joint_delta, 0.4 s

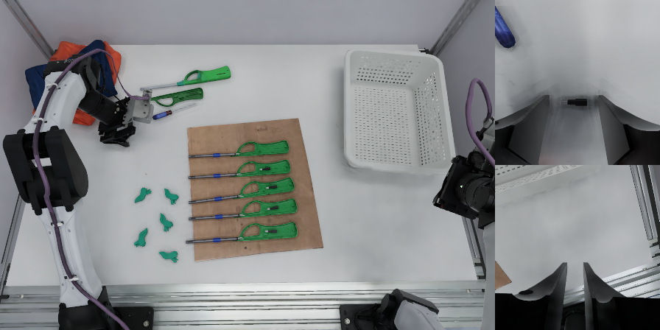R joints -22 65 62 -57 1 0, 226 -400 185, 45 -20 -87, -40 -92 0, 20. L joints 7 142 124 -76 29 101, 469 319 16, -3 -49 -87, -100 5 1, 50. Camera 10 10 870, 39 -2 -92, -1 -100 1

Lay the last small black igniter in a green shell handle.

R500500500500500500499 L501500507492496496470
